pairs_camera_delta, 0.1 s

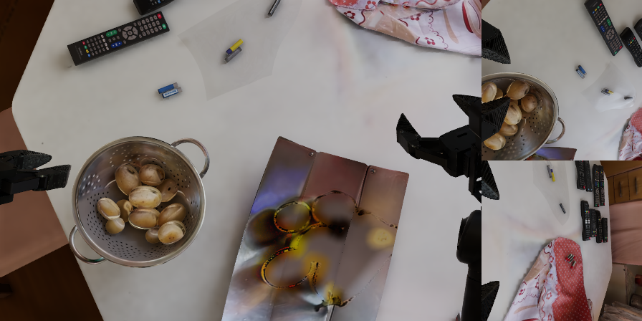R 318 -103 1048, -28 -61 74, 94 -34 8, 95. L -308 8 1012, 49 -13 86, 84 34 -43, 45. Camera 1210, 0 -22 -98

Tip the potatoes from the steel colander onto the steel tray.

L: position x=-6 y=+5 z=+8 rotation rx=-2.5 ry=+0.6 rz=+1.4 grip=-1
